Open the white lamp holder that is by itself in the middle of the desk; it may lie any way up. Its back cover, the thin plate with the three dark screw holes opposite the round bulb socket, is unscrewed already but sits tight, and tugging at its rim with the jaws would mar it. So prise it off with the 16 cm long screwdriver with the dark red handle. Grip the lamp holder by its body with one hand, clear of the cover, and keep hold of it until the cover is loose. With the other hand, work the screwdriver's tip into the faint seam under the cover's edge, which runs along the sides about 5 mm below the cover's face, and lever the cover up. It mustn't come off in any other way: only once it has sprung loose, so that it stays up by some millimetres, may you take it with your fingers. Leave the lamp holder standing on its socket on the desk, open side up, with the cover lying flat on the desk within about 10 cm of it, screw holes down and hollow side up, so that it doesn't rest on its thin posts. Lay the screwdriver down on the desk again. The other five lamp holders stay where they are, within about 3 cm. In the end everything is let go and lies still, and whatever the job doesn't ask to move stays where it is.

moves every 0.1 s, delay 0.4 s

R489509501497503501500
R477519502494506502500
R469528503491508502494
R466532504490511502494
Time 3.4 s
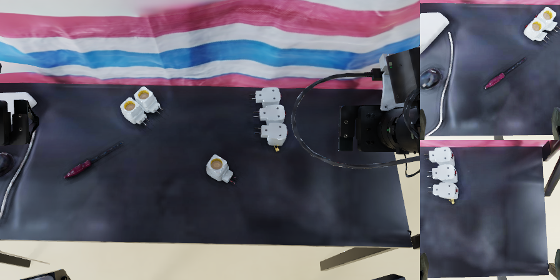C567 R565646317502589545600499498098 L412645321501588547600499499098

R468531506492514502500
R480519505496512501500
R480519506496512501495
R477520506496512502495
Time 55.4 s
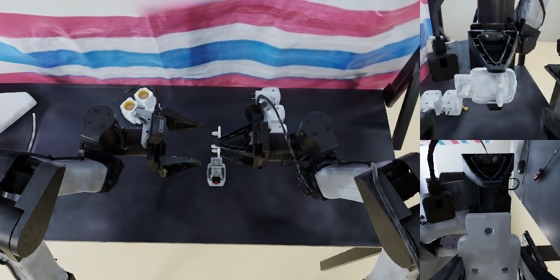C567 R501678322400501501501600496041 L494678324600500497497498400081

L509504506
L508505506
L508506505
L508508505498498500500
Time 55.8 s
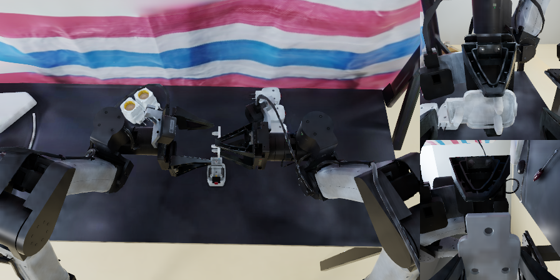C567 R501678322400501501501600496041 L498677324600498497497500400077

L507509505497498501500
L505509505497498501500
L503509506497499501500
L501509505
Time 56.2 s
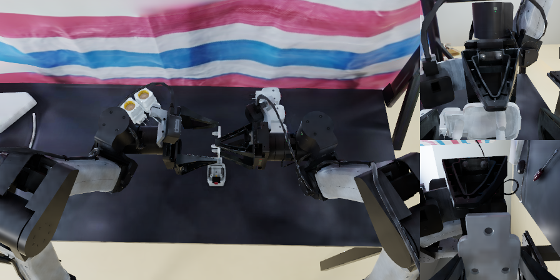C567 R501678322400501501501600496041 L501675324600497497497501400077

L501509505
L501510504
L501510504497499501500
L500508504
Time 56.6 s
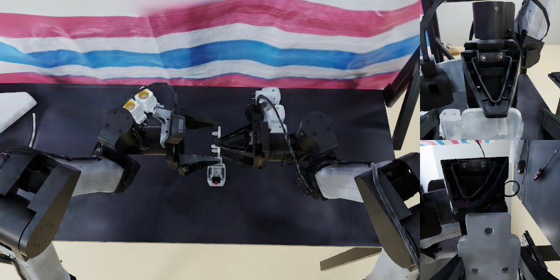C567 R501678322400501501501600496041 L502675324600497497498501400077

L500504503
hold
hold
hold
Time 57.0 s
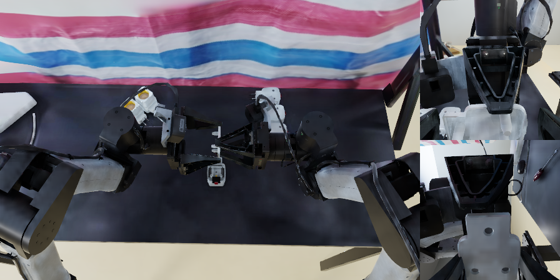C567 R501678322400501501501600496041 L502677325600498498498499400077

hold
hold
L500501500500500500495
L500501500500500500495
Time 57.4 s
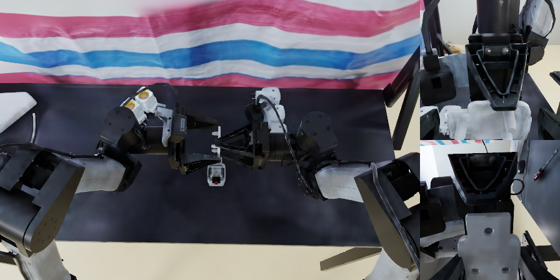C567 R501678322400501501501600496041 L502678325600498498498499400077

L500500499500500500492
L499499499500500500492
L499499500500500500492
L500499499500500500492
L500499499500500500492
L500499499500500500492
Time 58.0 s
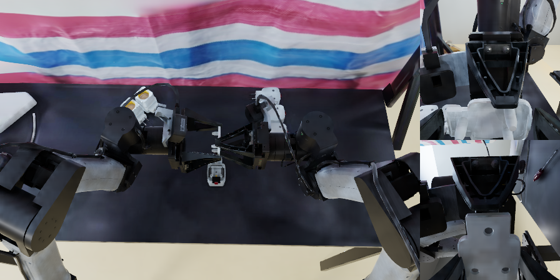C567 R501678322400501501501600497041 L502678325600498498498498400066

L499499500500500500492
L500499499500500500495
L500499499500500500495
L500499499500500500506
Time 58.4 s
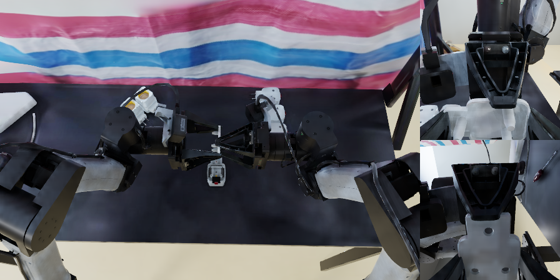C567 R501678322400501502501600497041 L502678325600498498498498400059

hold
hold
hold
R500500500500500500525
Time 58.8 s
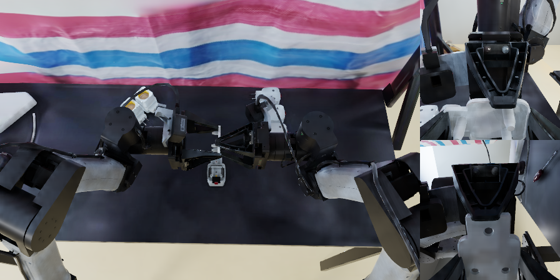C567 R501678322400501502501600497041 L502678325600498498498498400059

R500500500500500500525
R500500500500500500515
hold
hold
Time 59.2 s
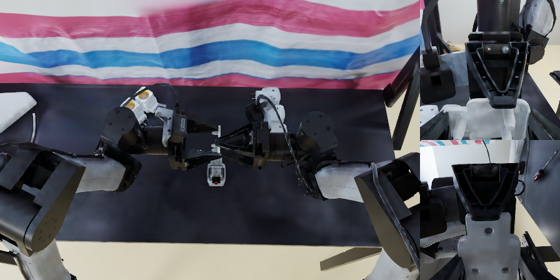C567 R501678322400501502501600497051 L502678325600498498498498400059

hold
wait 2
R508500501
R517499501
R527498502500506500509 L493501500
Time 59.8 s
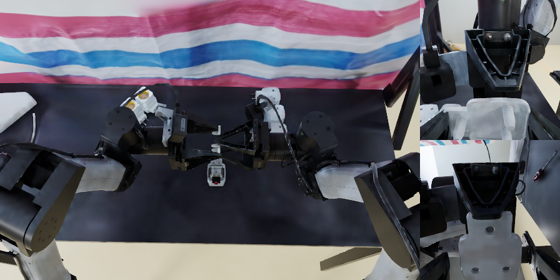C567 R501678322400501502501600497066 L502678325600498499498498400059

R533495503501512500509 L487502501
R534492504502517500511 L488508503498495504500
R533490508502520501507 L490512507496489509500
R533491512502523501509 L495517508495487515500
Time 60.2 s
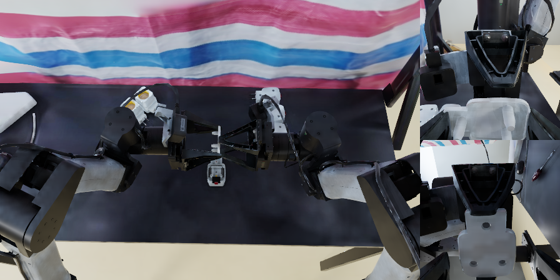C567 R505679323400502504502600495070 L502678325600498499498497400059

R534493514501525500506 L497524510494485519500
R532494514500523500507 L496533510492486524500
R528495514500521500505 L497539507491488527500
R518500513499515500500 L495538505492491529500
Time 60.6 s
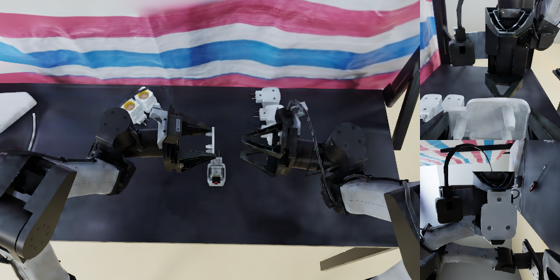C567 R516676322402502520501600497083 L499679326600504506506495400059

R510505510497509500500 L494533504494493529500
R505505508497506500500 L492531501495496530500
R504505506497504500500 L491529497496498530500
R503505506497504500500 L489527495496501530500
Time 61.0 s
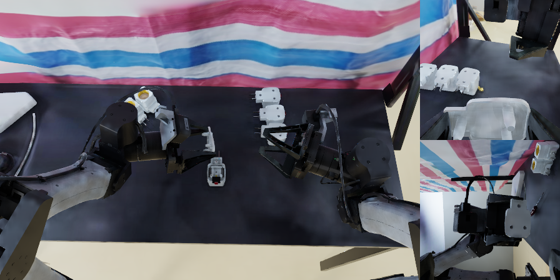C567 R524673323408500539500600499089 L498686328594527519522492403059

R503504505497503500500 L487525493496503530500
R502504504498502500500 L486523491496505530500
R501504503 L486523489495506530500
R501503502 L485524487494508530500
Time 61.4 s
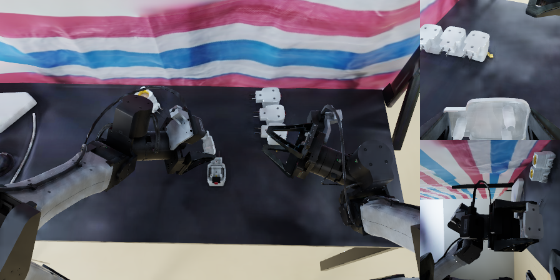C567 R525673324409500541500600499089 L496693328583552521527496404059

R500503501 L484526486493509530500
L482528485492510530500
L481527484491511530500
L481524483491513529500
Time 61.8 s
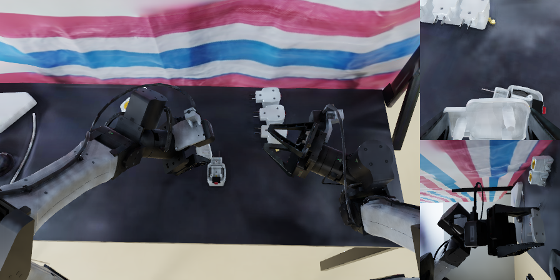C567 R526674325410501543500600498089 L493695327567572519523503403059

L481521483491514528500
L482524483491513528500
L482527484491512528500
L485533487492508527500
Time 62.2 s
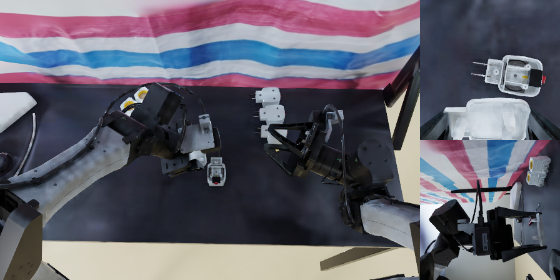C567 R526674325410501543500600497089 L490699325547588511513505401059

L487535489493505525500
L489532492494503522500
L492524495496501516500
L493519497497500512500
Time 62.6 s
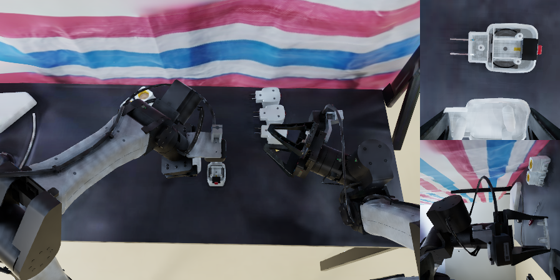C567 R526674325410501543500600497089 L486705323525597504502503400059

L495517497497499510500
L496517497496499509500
L498518496495500508500
L498517496496500507500
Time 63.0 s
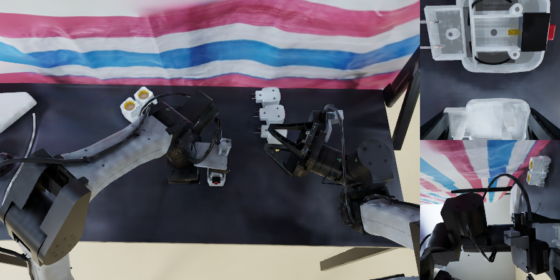C567 R526674325410501543500600497089 L485712322509600502498502400059

L498516496496500505500
L498516496496500504500
L498515495496500504500
L499514495495500503500
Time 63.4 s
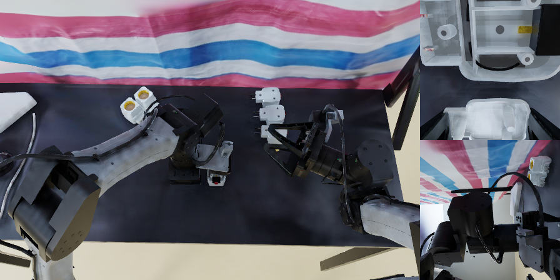C567 R526674325410501543500600497089 L484715322503600503498503400059

L499513494495499503500
L499512494495500503500
L499512494496500503500
L499512494496500503500
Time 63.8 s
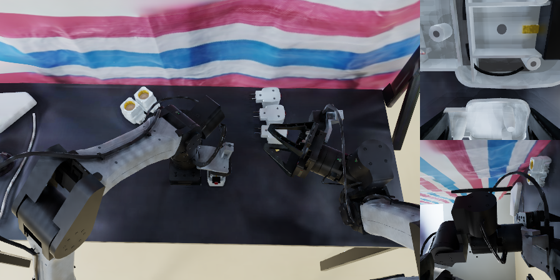C567 R526674325410501543500600497089 L484716322502600503498503400059

L499509495496500502500
L499505497497500501500
hold
hold
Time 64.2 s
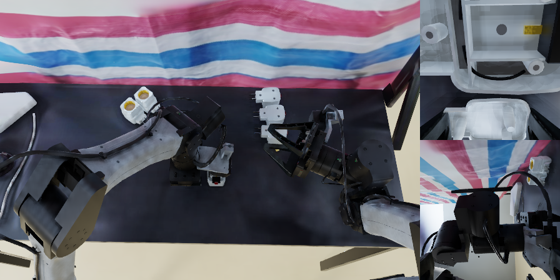C567 R526674325410501543500600497089 L484718321500600501498501400059

hold
L500500499499500500518
L500499499499500500518
L500500499499500500511
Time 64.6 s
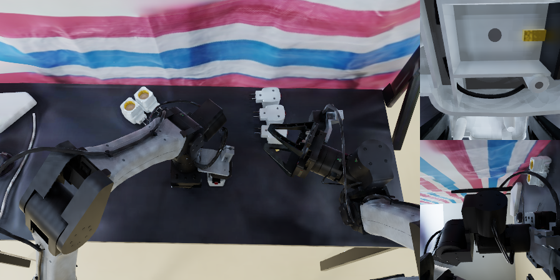C567 R526674325410501543500600497089 L484719321499600500498500400059

hold
hold
hold
hold
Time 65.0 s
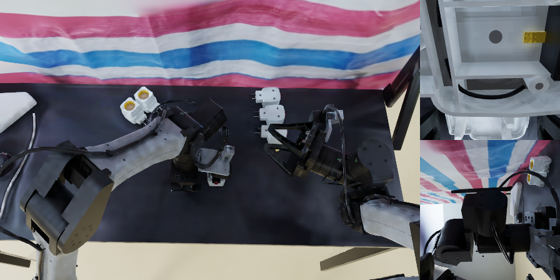C567 R526674325410501543500600497089 L484719321499600500498500400076

hold
L500492500
L500484500
L500472500
L499464500
L492455499501500495506
L485448499502500491506
L476441498503500485508
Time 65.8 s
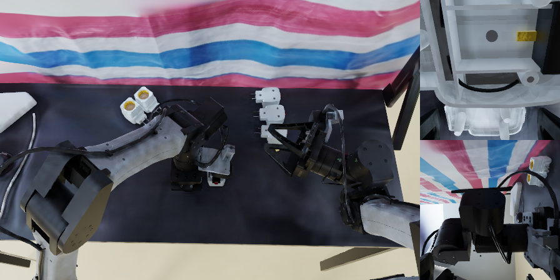C567 R526674325410501543500600497089 L484716321499600498498498400076

L469440499503500481506
L470450495501501482507
L475459493500503483500
L487476491500505489500
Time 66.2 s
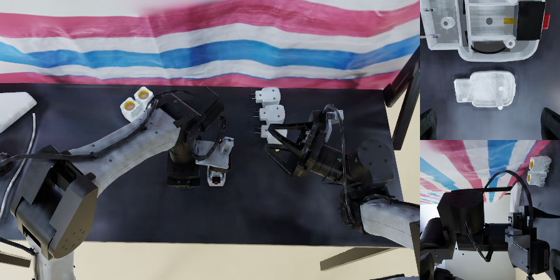C567 R526674325410501543500600497089 L482704322506600499499499400084

L495488490500505493500
L500494492500504496500
L500495494501503497500
L500494495502502498500
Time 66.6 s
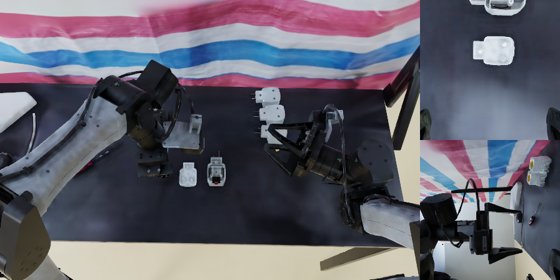C567 R526674325410501543500600497089 L472690323522598499502499400090

L500495496502502498500
L500494498
L500495500
L500497500
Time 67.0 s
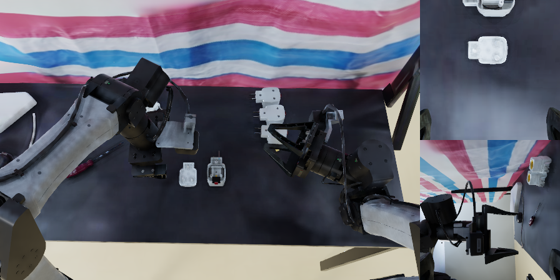C567 R526674325410501543500600497089 L472690322524597497500497400090

hold
hold
hold
hold
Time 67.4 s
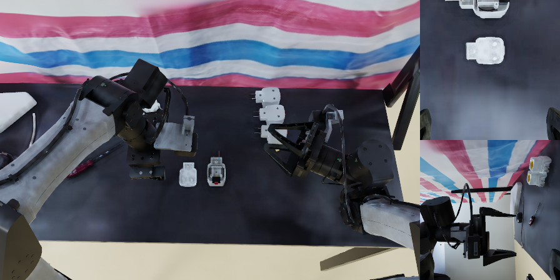C567 R526674325410501543500600497089 L472689321525597498498498400090

hold
hold
hold
hold
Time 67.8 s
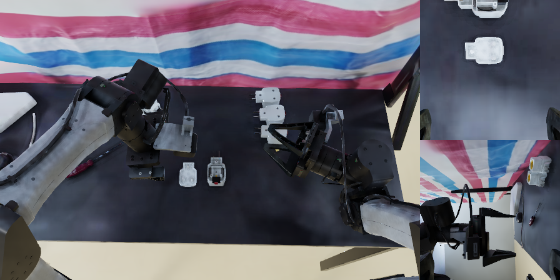C567 R526674325410501543500600497089 L472689321525597498498498400090

hold
hold
hold
hold
